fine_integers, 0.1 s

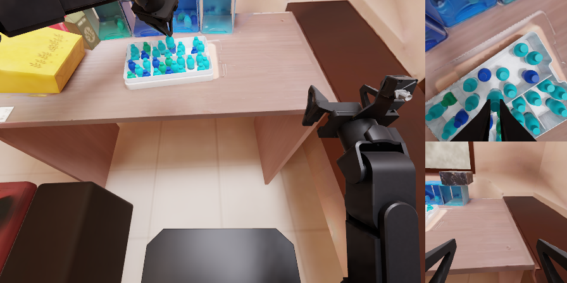R 494 -224 123, 100 -2 -4, -2 -100 2, 99. L 761 151 92, 30 -14 -94, -42 -91 0, 11. Base. Camera 221 23 400, 50 1 -87, 0 -100 -1
49440,-22448,12284,22486,-18,21596,9928,76146,15126,9201,29547,-6507,5078,1096,0,0,0

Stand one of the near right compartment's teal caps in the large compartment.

49445,-22452,12283,22469,2,21618,9928,76354,15096,9263,29505,-6542,5136,636,-11,0,-1
